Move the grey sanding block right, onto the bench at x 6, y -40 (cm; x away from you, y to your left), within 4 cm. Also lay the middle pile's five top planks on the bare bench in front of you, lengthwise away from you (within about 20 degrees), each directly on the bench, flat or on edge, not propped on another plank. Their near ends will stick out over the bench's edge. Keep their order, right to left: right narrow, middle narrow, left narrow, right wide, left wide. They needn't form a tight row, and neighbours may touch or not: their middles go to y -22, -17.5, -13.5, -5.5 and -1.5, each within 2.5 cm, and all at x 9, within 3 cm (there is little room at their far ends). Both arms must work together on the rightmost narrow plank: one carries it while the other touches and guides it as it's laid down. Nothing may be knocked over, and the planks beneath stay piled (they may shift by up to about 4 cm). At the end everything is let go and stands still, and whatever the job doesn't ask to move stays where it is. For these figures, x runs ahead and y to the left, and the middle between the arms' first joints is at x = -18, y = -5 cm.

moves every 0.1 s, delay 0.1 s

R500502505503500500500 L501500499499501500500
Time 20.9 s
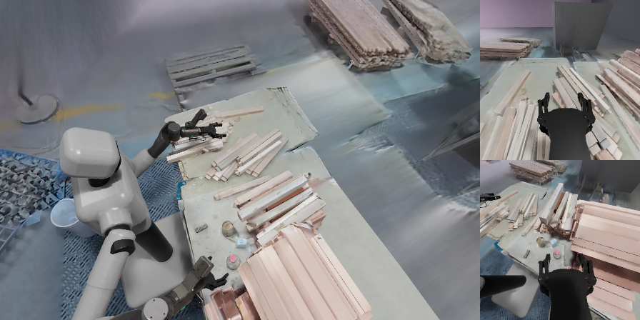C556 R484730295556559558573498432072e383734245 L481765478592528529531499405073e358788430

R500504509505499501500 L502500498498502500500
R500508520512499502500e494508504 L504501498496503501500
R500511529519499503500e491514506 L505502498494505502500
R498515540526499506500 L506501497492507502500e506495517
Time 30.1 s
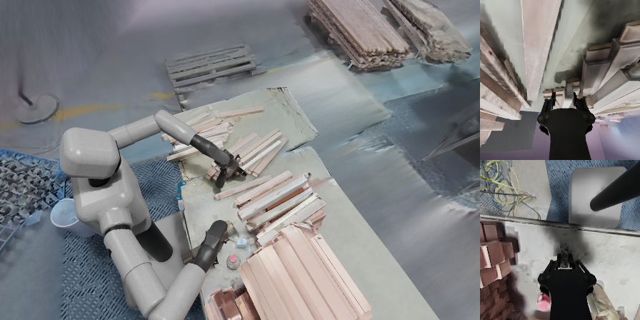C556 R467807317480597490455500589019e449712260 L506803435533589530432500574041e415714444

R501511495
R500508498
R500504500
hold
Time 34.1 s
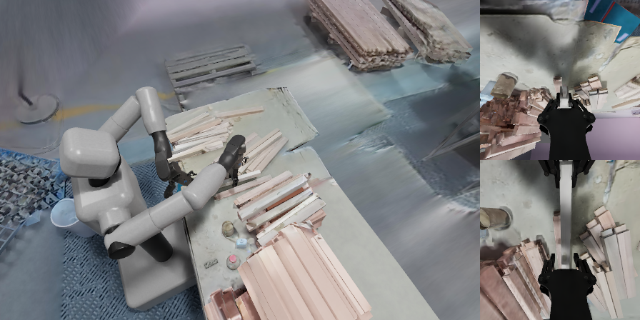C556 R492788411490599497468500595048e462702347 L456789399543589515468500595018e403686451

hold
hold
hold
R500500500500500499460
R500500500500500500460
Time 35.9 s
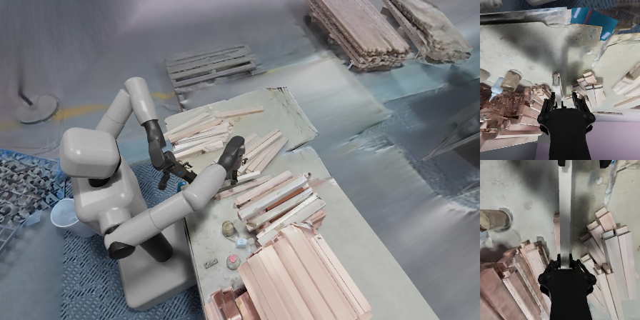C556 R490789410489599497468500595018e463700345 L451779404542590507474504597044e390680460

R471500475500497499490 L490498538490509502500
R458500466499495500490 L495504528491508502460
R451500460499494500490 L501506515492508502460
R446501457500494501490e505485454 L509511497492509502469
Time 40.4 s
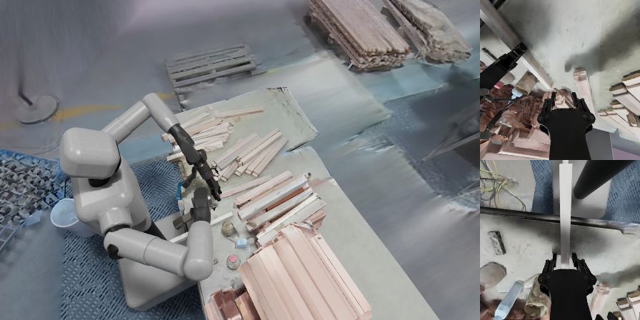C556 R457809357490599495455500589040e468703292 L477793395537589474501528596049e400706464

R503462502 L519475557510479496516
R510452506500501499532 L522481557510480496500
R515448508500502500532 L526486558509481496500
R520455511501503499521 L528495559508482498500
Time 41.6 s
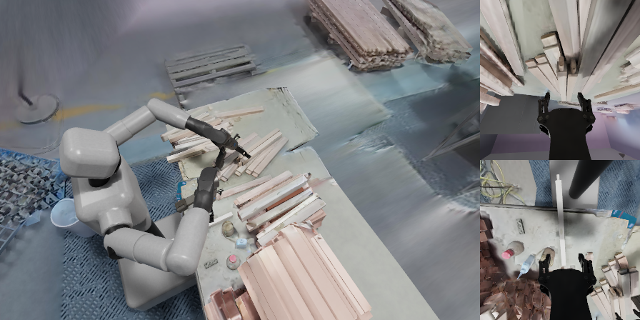C556 R465778362488599495460500592072e461685292 L511786456544584532438502578072e407709457

R501500499 L508503517503496500500
L503502509
L500501504
L499501502
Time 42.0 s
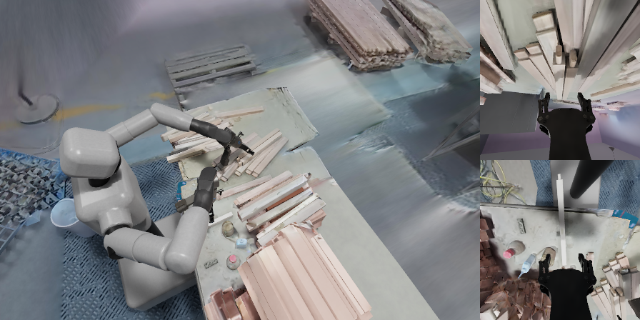C556 R465778361488599495460500592072e461683293 L514787462543583536434501575072e410712453

L499501502
L499501502
L499501502
L499501502
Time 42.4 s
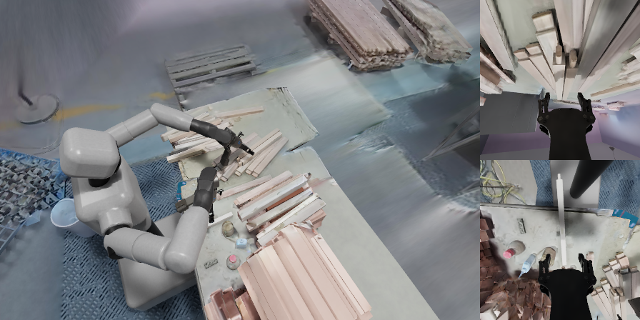C556 R465778361488599495460500592072e461683293 L514787462543583536434501575072e410712453

hold
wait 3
L503504503
L506508506502500499500
L509514509502500497500
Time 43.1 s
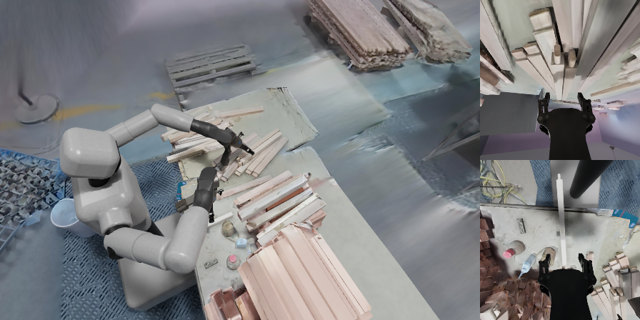C556 R465778361488599495460500592072e461683293 L515788463543582537434500575072e411713452

L510518509502500497500
L505520507
L502520502
L503513497500498500500
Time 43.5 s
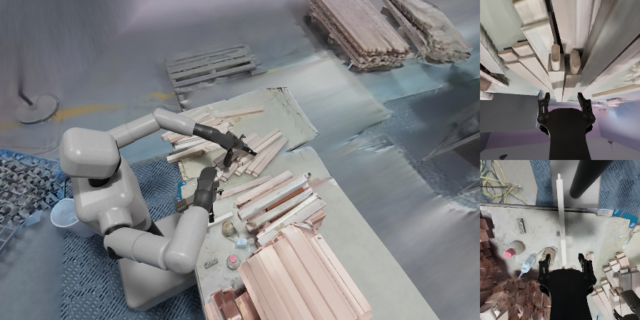C556 R465778361488599495460500592072e461683293 L518795466545580539434500575072e413717449

L505507494500496499500
L509503490500495499500
L509502489499495500500
L508504490499496500500
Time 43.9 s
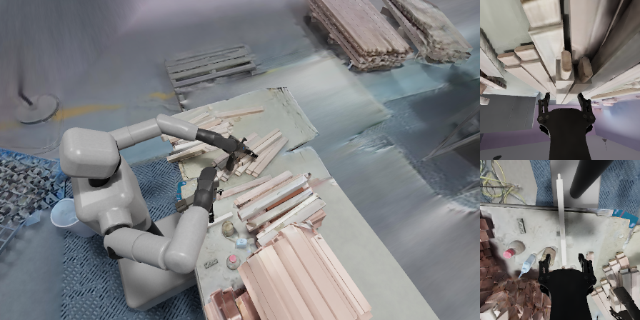C556 R465778361488599495460500592072e461683293 L520798464543580543430499572072e415721444

L505507493
L502511495e502513493
L500513497e500513496
L499510496
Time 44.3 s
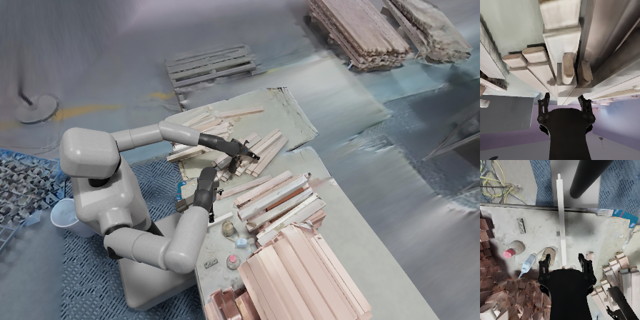C556 R465778361488599495460500592072e461683293 L522800462542579544429499570072e417725438

L500503498
hold
hold
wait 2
L501499499500500500460
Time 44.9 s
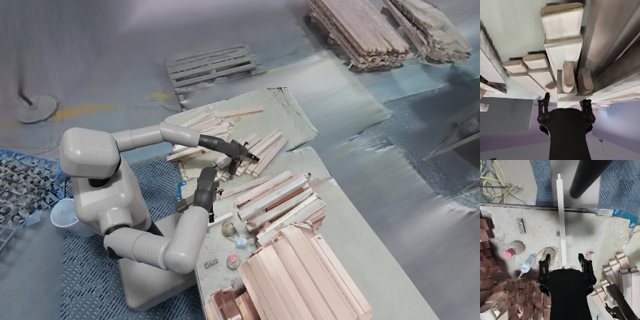C556 R465778361488599495460500592072e461683293 L522802462542580543428500570072e417727438

L501499500500500500460
L501500499500500500460
L500501499500500500460
Re497494502 L500500499500500500460
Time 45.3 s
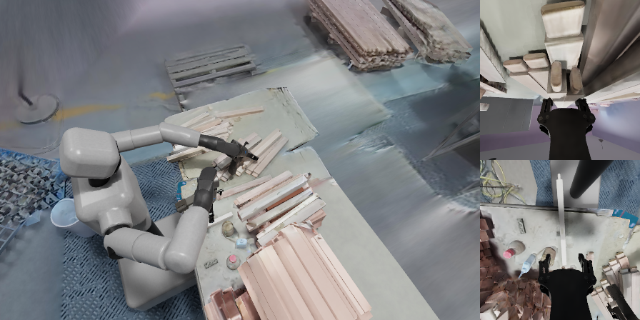C556 R465778361488599495460500592072e461683293 L522802462542580543428500570050e417727438

Re497494502 L500500499500500500460
L499496499
L498491498
L497481497
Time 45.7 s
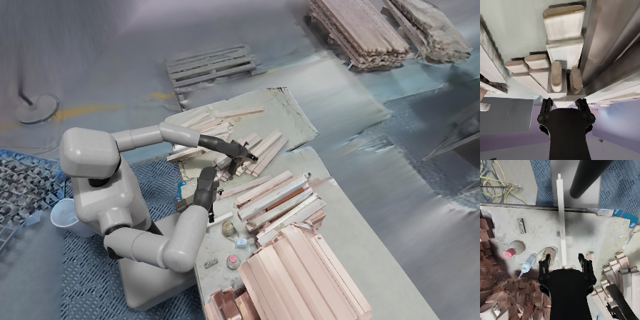C556 R465778361488599495460500592072e460682294 L521802461541580543428499570051e417726439

L496472497
L491469492500501498490
L485472487500503498490e486482530
L478481479501505499490e483485531
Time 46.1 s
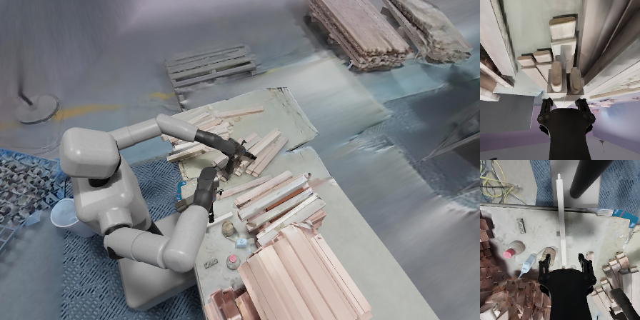C556 R465778361488599495460500592072e460682294 L517793457542580542429500571051e414720446

L474488473500507499490
L466493465500509500490
L461493462501509499490
R501498506 L457494457501511499490
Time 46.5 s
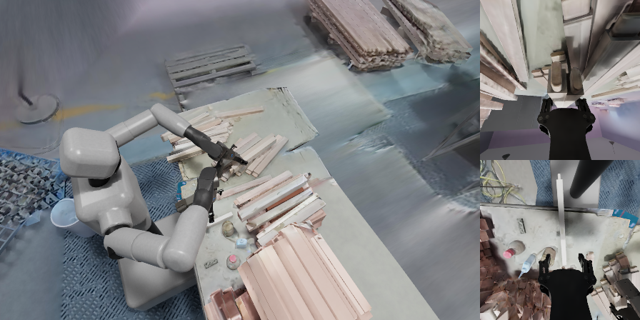C556 R465778361488599495460500592072e460681294 L505790444546580538437500577051e408715457

R503496512 L455496455500512500490e486478513
R506492525500501499500 L454496456500511500490e490475507
R508490534500502499500 L455494457502511499490
R515490547501503499500 L456495460501510499490
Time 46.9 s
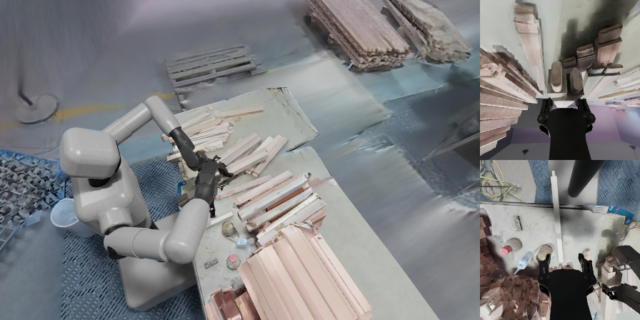C556 R467775368489599495461500592072e461680301 L486790425551581530450500586051e403708462

R521491555500503499500 L459497460500510499490
R527495558500503499500 L466497467501508499490e502476490
R530498559 L470497470501508500490e505471485
R529501552501503500500e497514554 L478494478502507499490
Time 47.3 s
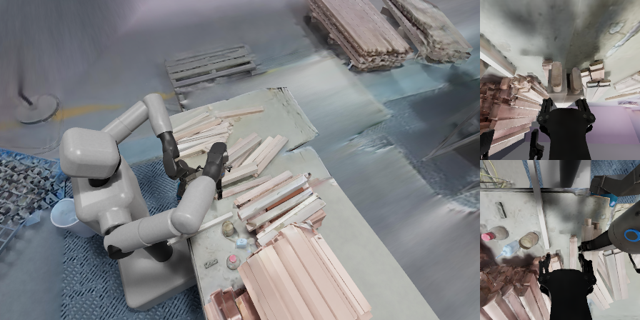C556 R476772390489599495464501593072e462682321 L469790409555581522461501592051e403703461

R525501546501503499500e494516550 L481496482501505499490
R522506532 L487498487501503499490e503481487
R515512524 L492497490500503499490e503477485
R508518514500502500500 L499495498
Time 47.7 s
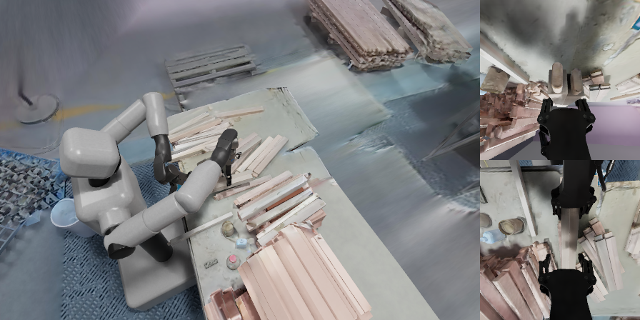C556 R485773407490599496467500594072e461688339 L461789402556581519467501595050e404696456

R504522508 L501497502
R502526502 L502498502e500487491
R500529500 L501498501e500484489
R499525498 L503497502
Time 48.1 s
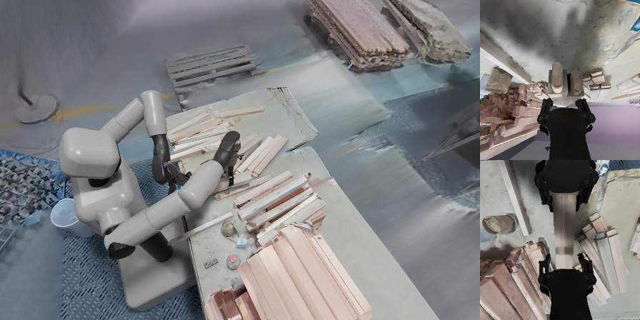C556 R487782410491600497468500595072e462694344 L461789401556580518468501595050e404692453

R499520498
R499511499
R499504499 Le500493494
Le500493494
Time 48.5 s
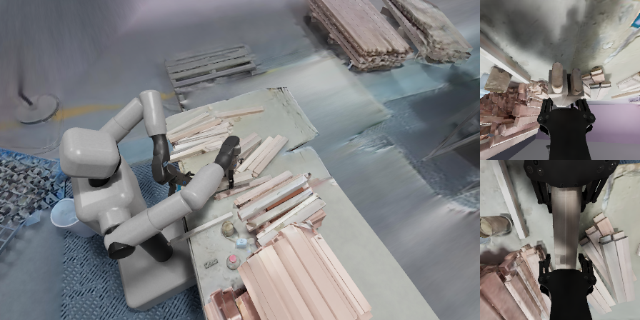C556 R487788410490599496468500595072e462697345 L461789401557580519468500595050e404690452

L501499501
hold
hold
hold
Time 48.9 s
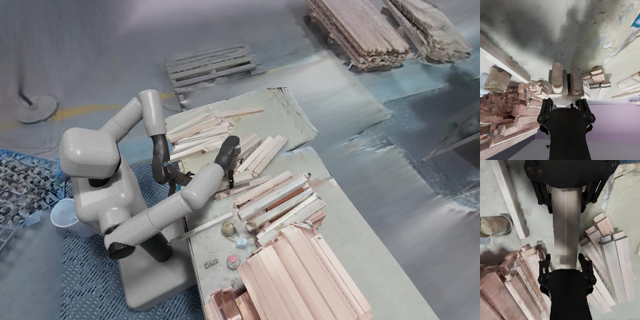C556 R487788410490599496468500595072e462697345 L461789402557580519468500595050e404689452

hold
hold
hold
R500500500500500500460
R500500500500500500460
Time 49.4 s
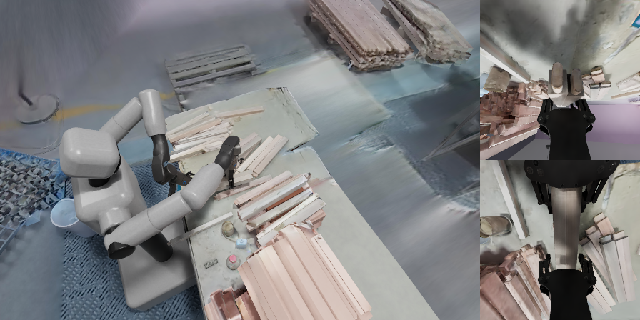C556 R487789410490599496468500595066e462697345 L461789402557580519468500595050e404689451

R500500500500500500460
R500501499500500500460
R500501499500500500460 Le500494495
R501500499500500500460 Le500494495
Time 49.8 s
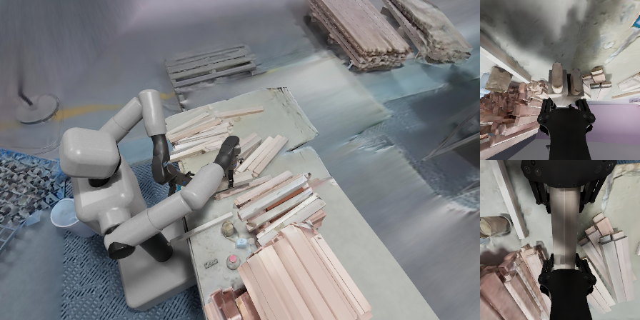C556 R486789410490599497468500595050e462697345 L461789401557580518469501595050e404688451

L501499501501499500523
L500499501500499500523
L498494500500500500519
R499500502 L495490498
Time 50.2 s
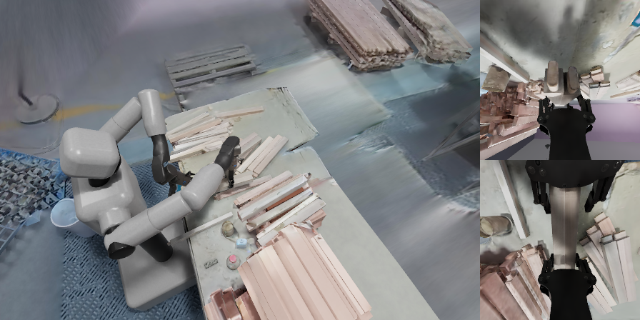C556 R487789409491599496468501595050e462697345 L461788402557580520467500595070e404687450

R499500502 L491481501
R499499502 L488474504499499501500
L485476515498497502500e473476511
L484480525498496503500e467477516
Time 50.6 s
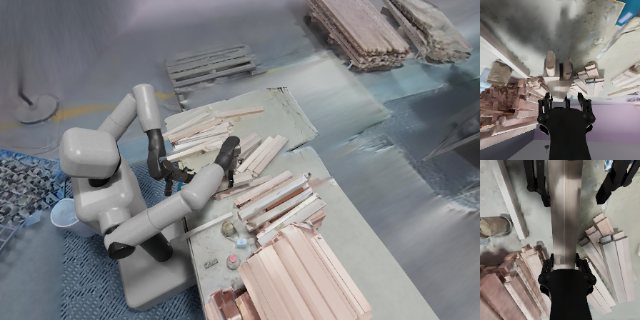C556 R487789410490599497468500595050e462697344 L457780404556581520466500594072e398682454

R496500496500499500490 L483487539499495504500
R491500491 L482493546498493505500
R480500481500497500490 L488498546497492506478
R473501474500496500490e508486468 L495500542498493505478
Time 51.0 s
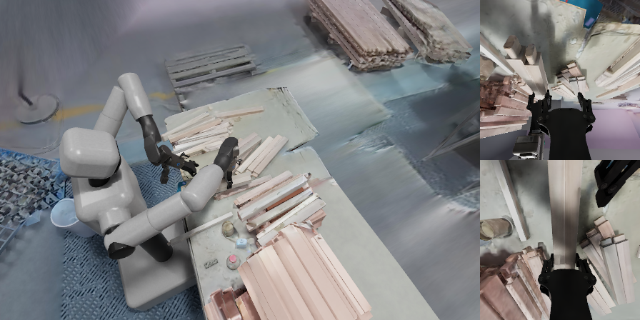C556 R484789407490599497467500594050e463695341 L451776420549585522459500591068e384678463

R461501463499495501490e508485460 L511504537499493503486
R452501459500494501490 L524507533499493502500
R451500459500493501490 L537511533500492503500
R455500459500494501490 L545514534501492503500
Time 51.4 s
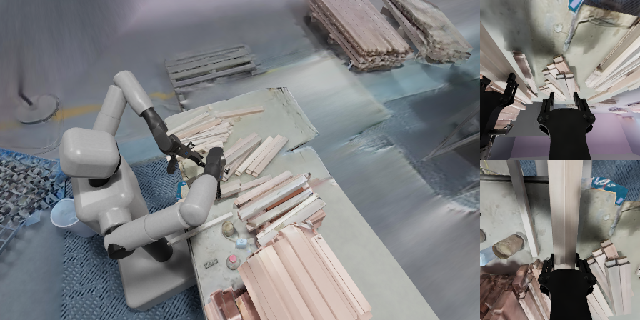C556 R469790393491599496461500592050e465689326 L458777435543587526450499587050e380680468

R465502464500496500490e502496467 L550516534500492503500
R472504469500496500490e503502471 L550517535500491503500
R482511475 L547516532501491502500e531527492
R490517477 L543515528501493502500e530529491
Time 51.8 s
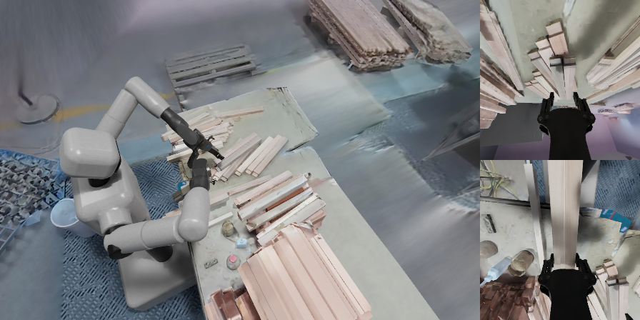C556 R456791379491600496455500589050e466686314 L478782450536587532440495580050e391686464

R496522484 L536514520499494502500
R496525492 L531510516499495501500
R498526497e510525500 L522508510499497501500
R498526498e510528500 L515506505
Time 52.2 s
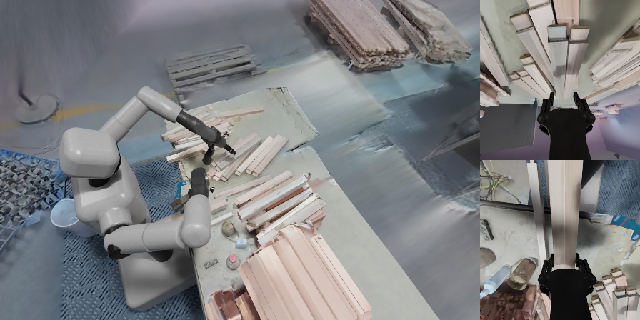C556 R455800374492600496454500589050e467690311 L491786460531588536434493575050e401695460

R497519500 L507504499
R497512501 L503502496
R499508501 L501502495
R499508500 L501502495
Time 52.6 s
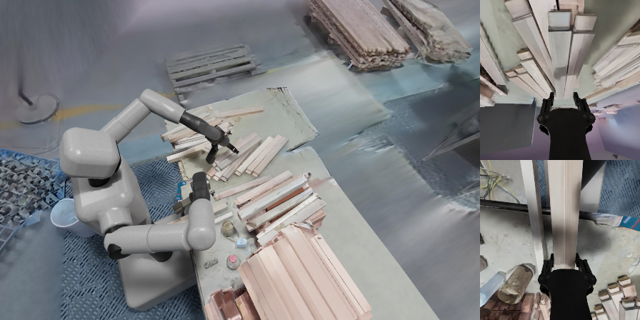C556 R455807374491599496455500589050e470697312 L494787462531588536433493574050e403697458

R499505500e502509498 L501502495
R499502499e502507498 L501502495
L500501497
L500501498
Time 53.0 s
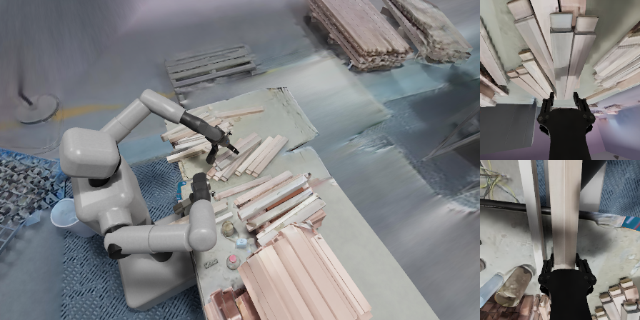C556 R455808374491600495455500589050e470699311 L494787461531588536434493575050e403697458

hold
hold
hold
hold
R499501500500500500514 L503504503502499502500
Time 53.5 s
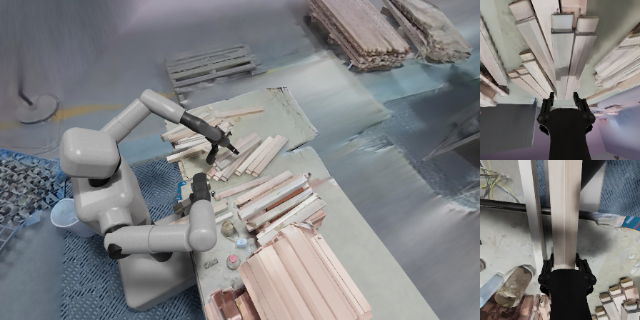C556 R455808374491600496455500589050e470699311 L494787461531588535434493575050e404697458

R499500500500500500512 L507507506504499503500
R499500500500500500510 L512512510506500505500
L515516514507500506500
R500494500 L512515510505499504500
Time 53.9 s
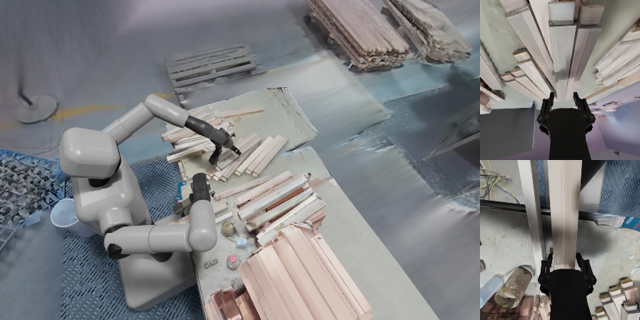C556 R454808374491599496455500589061e470699311 L498790463526588541434485574050e408701453

R500487500 L507513506503499502500
R502474498 L503511505e505517497
R504465496 L502511504502500501500e503516500
R510462485500500500500 L500512501
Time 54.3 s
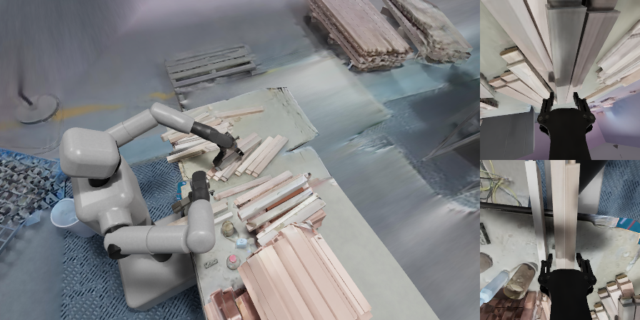C556 R454801373490599495455500589061e469696308 L501796466523586545435480573050e412708449

R514463474 L500511500
R519468464500500501500 L501506499
R521473458
R520478462500501501500 L501499502
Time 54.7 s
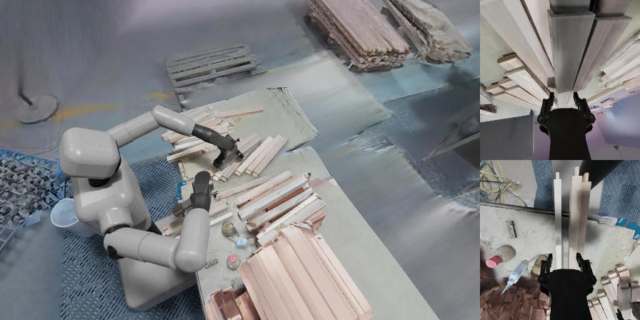C556 R460787361489599494454500589061e464691293 L500799466523587545435479573050e413711448

R515481469 L501499501
R511487479 L500499501
R508491486500500500500e491492490
R504496493e495491498
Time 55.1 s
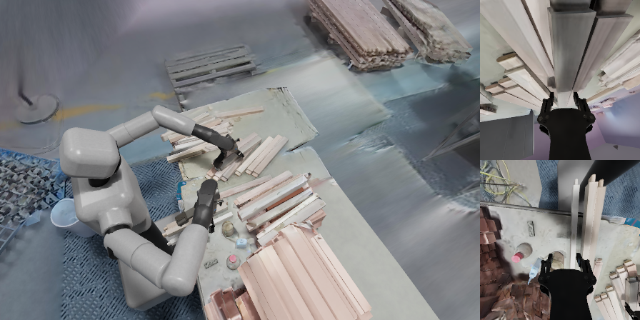C556 R465781349488599494455499589061e459690281 L501799466523586545435479573050e413711448

R503498497
hold
hold
hold
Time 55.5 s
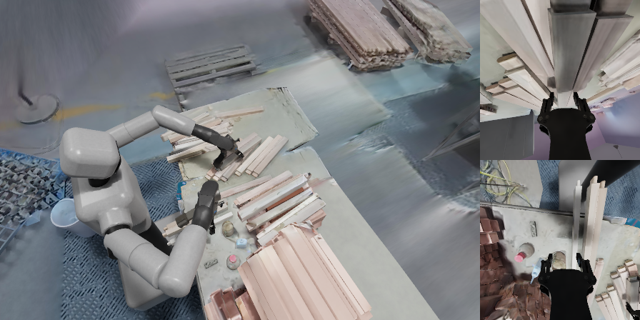C556 R466780348488599494455500589061e458689280 L501799466523586545435479573050e413711448

hold
L501501501
L501502502
L501504502
L503505499
L505505496
L505506494
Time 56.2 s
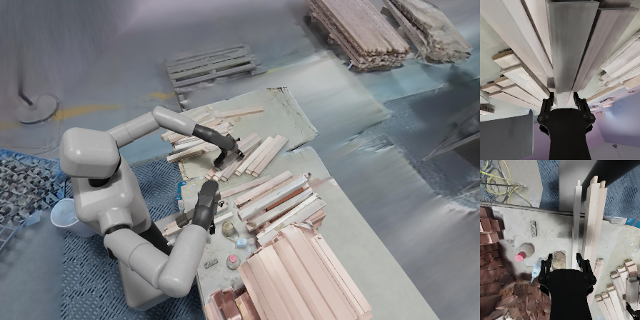C556 R466780348488599494455500589061e458689280 L502799467523586546434479572050e414712448

L505507493
L503506493
L502505492
L503505490
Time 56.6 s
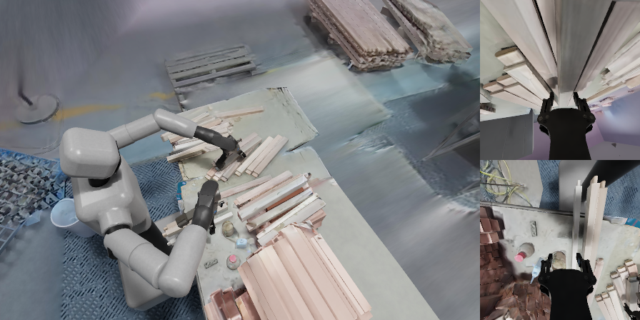C556 R466780348488599494455500589061e458689280 L504800466523586546434479572050e415714445

L502505491
L503505491
L504505491
L503505491e502509496
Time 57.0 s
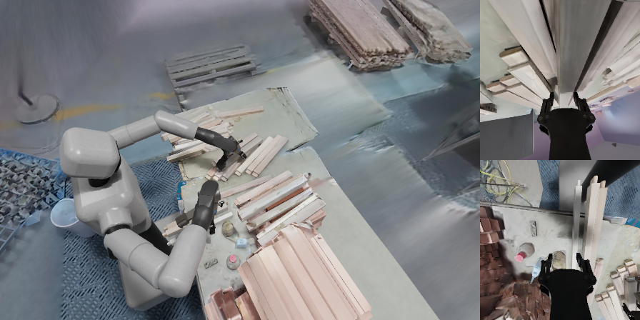C556 R466780348488599494455500589061e458689280 L505800465523586546434478572050e416715444

L502505494e501507499
L501506497
L500506500
L500500500
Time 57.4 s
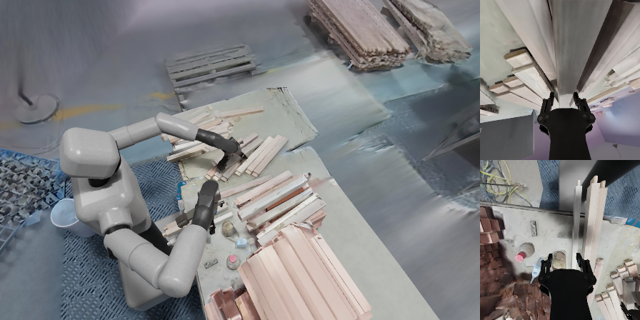C556 R466780348488599494455500589061e458689280 L505801464523586546434479572050e416717443

L500500500
hold
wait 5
L500501499495499499500
L499500499491499498500
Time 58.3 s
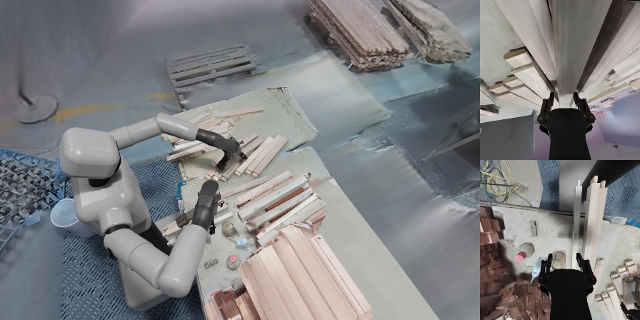C556 R466780348488599494455500589061e458689280 L506802464523587544434480573050e416717444

L499499500488499497500
L500497499486499497500
L500500500487499499500
L500503501489499500500
